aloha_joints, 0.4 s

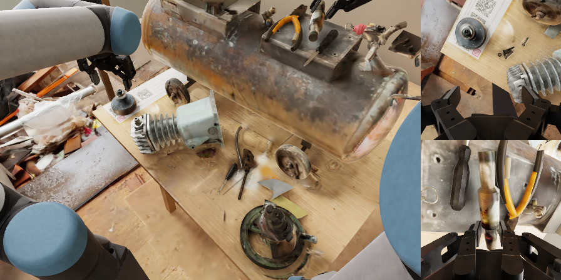R joints -178 -89 92 -110 -75 194, 557 -95 392, 29 26 -92, 13 94 31, 25. L joints -186 -97 121 -114 -90 -6, 418 396 190, 0 -1 -100, 0 -100 1, 85. Camera -112 -17 729, 60 16 -79, 25 -97 -1
[-3.254, -1.692, 2.116, -1.993, -1.575, -0.111, 1.00, -3.105, -1.560, 1.597, -1.919, -1.317, 3.389, 0.30]

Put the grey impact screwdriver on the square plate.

[-3.254, -1.692, 2.116, -1.993, -1.575, -0.111, 1.00, -3.106, -1.558, 1.616, -1.943, -1.315, 3.389, 0.15]
